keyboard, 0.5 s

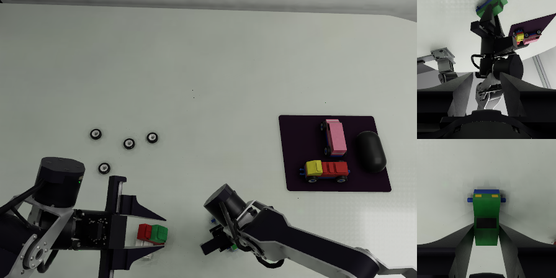R 53 855 223, -16 94 30, -87 0 -49, 31. L -78 641 158, 79 60 11, 5 -24 97, 39. Camera 885, 1 89 46, 100 -1 0

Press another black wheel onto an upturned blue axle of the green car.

R> d1 r51 s1 x14
